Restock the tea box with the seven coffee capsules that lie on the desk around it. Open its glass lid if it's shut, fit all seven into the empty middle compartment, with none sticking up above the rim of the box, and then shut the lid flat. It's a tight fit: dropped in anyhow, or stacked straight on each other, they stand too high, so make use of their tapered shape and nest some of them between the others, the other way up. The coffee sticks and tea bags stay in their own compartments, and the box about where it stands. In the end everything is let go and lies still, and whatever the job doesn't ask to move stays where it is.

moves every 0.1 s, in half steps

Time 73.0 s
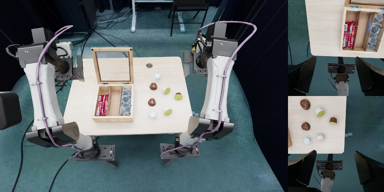C560 R559640358500588548600499502087 L419640351497588547600500506087

R489520516497500499500
R479540530
R469556545493500500500
R468558555
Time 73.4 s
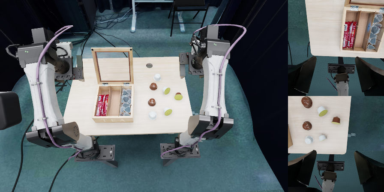C560 R555647361497590544600501504087 L419640351497588547600500506087

R473556562496506498495
R473556559498506497495
R474554561499506498495
R473556559499506498500
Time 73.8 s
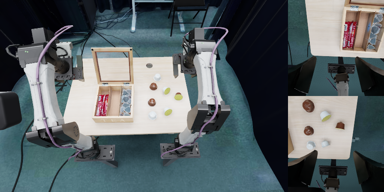C560 R550657369497592540600501504081 L419640351497588547600500506087

R473554559498506497500
R471556559498506497500
R469558557498506497500
R471560556498506497500
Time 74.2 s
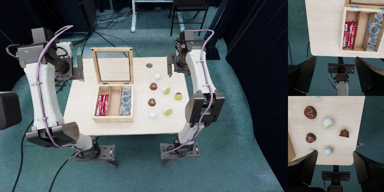C560 R545666377497593537600501503081 L419640351497588547600500506087

R471558556498506497494
R471558556495506496494
R469558557495504496494
R468554558498504497500
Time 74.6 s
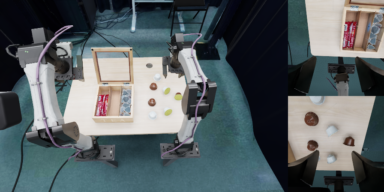C560 R540678384498595531600501503074 L419640351497588547600500506087

R468546562501504497500
R468540562502504496500
R468542565501504497500
R465546562
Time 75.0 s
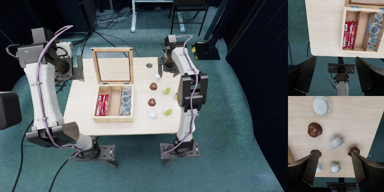C560 R535687392498596529600501502073 L419640351497588547600500506087

R465548562498504497495
R466546559498504497495
R477528543
R479526534498504497500
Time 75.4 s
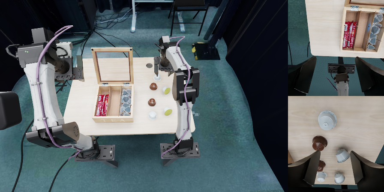C560 R530695400498596527600501502068 L419640351497588547600500506087

R481522531
R479524534498502497500
R485524517495502496500
R487520513492502495500
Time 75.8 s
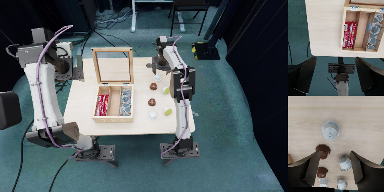C560 R527699406498596528600502501068 L419640351497588547600500506087

R487514510494502494500
R487512510494502494500
R490516499491502494500
R492516495490502495500
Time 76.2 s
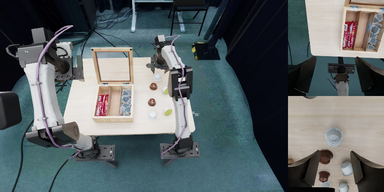C560 R525700410498596529600502501068 L419640351497588547600500506087

R494516494490502495500
R493516497490502495500
R494514494490502495500
R495512489490502495500
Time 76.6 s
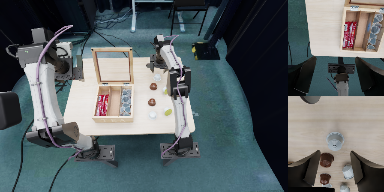C560 R524702412498596528600502501068 L419640351497588547600500506087

R498508482490500495500
R499506484491500494500
R499504484492500495500
R499504487492500495500
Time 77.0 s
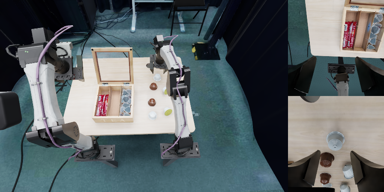C560 R524702411498596527600502501068 L419640351497588547600500506087

R499504487492500495500
R501504490495502496500
R503504493
R502502496
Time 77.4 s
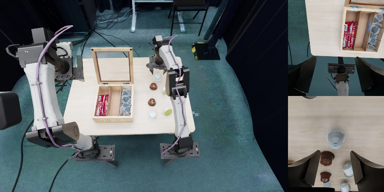C560 R524703410500597525600500500068 L419640351497588547600500506087

hold
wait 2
R500518504
R498532508
R498548508
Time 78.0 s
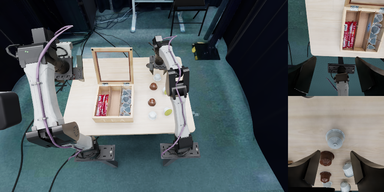C560 R524704409500597523600500500068 L419640351497588547600500506087

R498562508
R499554513
R497540518507500503500
R497522521508500502500
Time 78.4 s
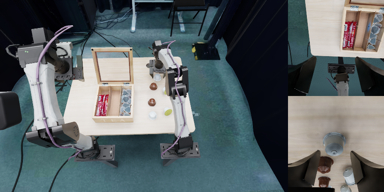C560 R524711408501598520600499500068 L419640351497588547600500506087

R497512521508500502500
R497508518508500502494
R498508515507500503494
R497508514506500501487
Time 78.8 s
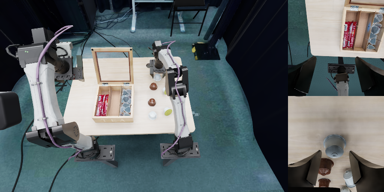C560 R524712409501598522600499500061 L419640351497588547600500506087

R499506513506500501487
R499506510504500502487
R500506507503500501487
R500502504501500502487
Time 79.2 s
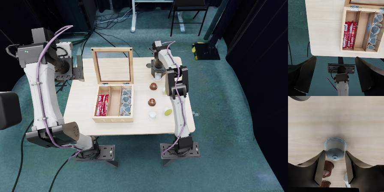C560 R524712410500597524600500500043 L419640351497588547600500506087

R501500502500500500487
R500478500500500500487
R500454500500500500494
R501428494500488500494
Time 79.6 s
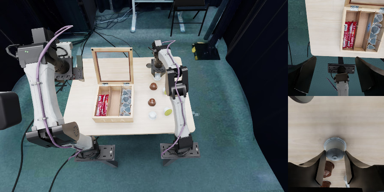C560 R523710412500597525600500500041 L419640351497588547600500506087

R502408485501476497494
R505406459497466495504
R504400443496460493500
R500384432500456496500
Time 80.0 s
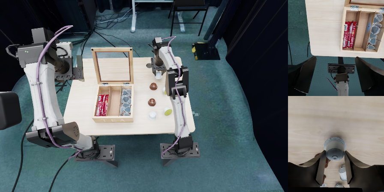C560 R525705409501597523599497511041 L419640351497588547600500506087

R493372424503454498500
R484376418503452498500
R479388417503452498500
R472404414503452498500
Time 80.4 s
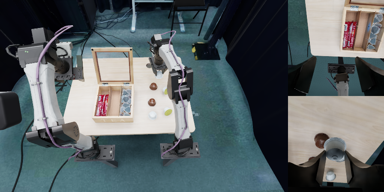C560 R523692399499597524595493531041 L419640351497588547600500506087

R467414410502452499500
R459418412503454501500
R454418418506454501500
R446424421506454501500
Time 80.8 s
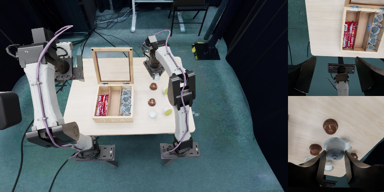C560 R517685389497597524587491549041 L419640351497588547600500506087

R441430421504454500500
R436438427503456501500
R435444430503456501500
R433450438504458500500
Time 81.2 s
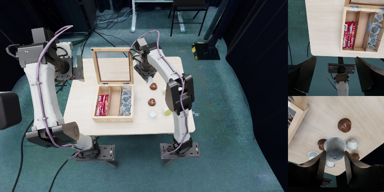C560 R505682381493597525574489566041 L419640351497588547600500506087

R432452441504458500500
R429454447504458500500
R429454455506458501500
R427456466506458501500
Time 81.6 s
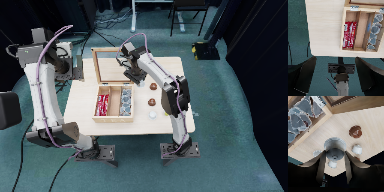C560 R492680374489596524559487579041 L419640351497588547600500506087

R422462473507458500500
R421478479504458500500
R422494478502458496500
R426500483501458494500
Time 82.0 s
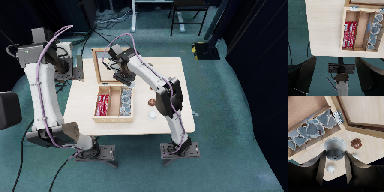C560 R478679372484595525543484589041 L419640351497588547600500506087

R425498486502458496500
R424500488503458498500
R427502489503458498500
R451496490502468499500
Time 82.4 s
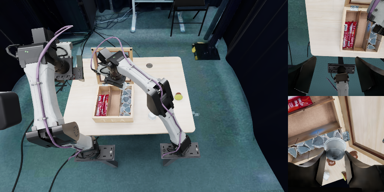C560 R466683372481595525526481595041 L419640351497588547600500506087

R458500489502470499500
R462500488502472499500
R456500490503470501500
R463496490501476502500
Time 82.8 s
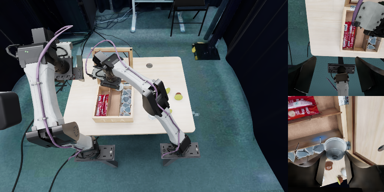C560 R460686372481595523515479597041 L419640351497588547600500506087

R472498489501478502500
R476494492500480504500
R474496493500480504500
R470500490500482504500
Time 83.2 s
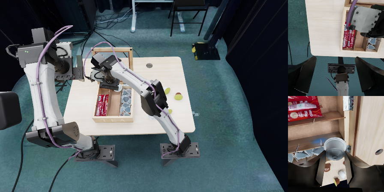C560 R458688372481595523509479597041 L419640351497588547600500506087

R470504490500482504500
R469502491501482506500
R470498493503482508500
R474500493500484507500
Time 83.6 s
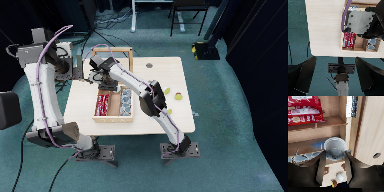C560 R456689371479595523505478597041 L419640351497588547600500506087

R480500491499486506500
R483496492499488506500
R485496491498490504500
R486496490498492504500
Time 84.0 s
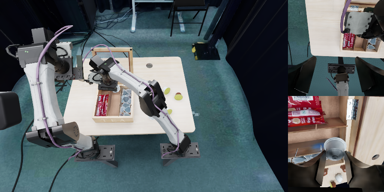C560 R455690372479595523503477597041 L419640351497588547600500506087

R486494490498492504500
R486492490498492504500
R487492491499492506500
R492492495499494503500
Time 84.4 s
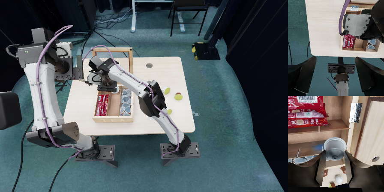C560 R454690370477595521500479598041 L419640351497588547600500506087

R496492498
R498492501
R498492501
R498492501
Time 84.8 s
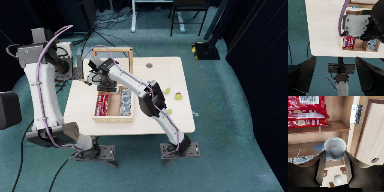C560 R453690370476595520499479598041 L419640351497588547600500506087

R500492500
R502496499
hold
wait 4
R506512501501502502500
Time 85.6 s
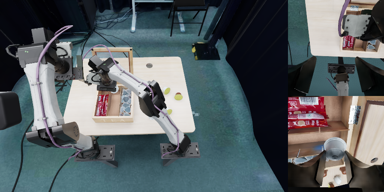C560 R453690370476595521499478598041 L419640351497588547600500506087

R507528503502500503500
R516552507
R516552518505500508500
R508540532510502513500
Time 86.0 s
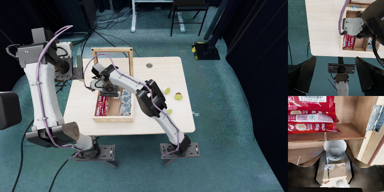C560 R455703368479596516497483598041 L419640351497588547600500506087

R507536541511502514500
R505526542512504511500
R506518539511504510500
R505510530509504506500
